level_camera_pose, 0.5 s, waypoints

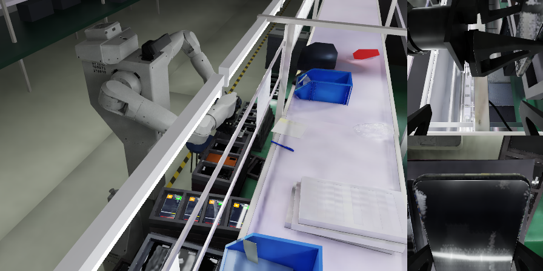R 151 1198 1822, -9 99 7, 33 -3 94, 78. L 193 1133 1924, 34 -1 -94, 0 100 -1, 89. Camera 1603, 0 56 83, 100 0 0
R538800706491599507533497594078 L548783731534499406500600499089

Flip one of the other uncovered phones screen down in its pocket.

R540802706489599504533500594064 L548783731533500406500600500090
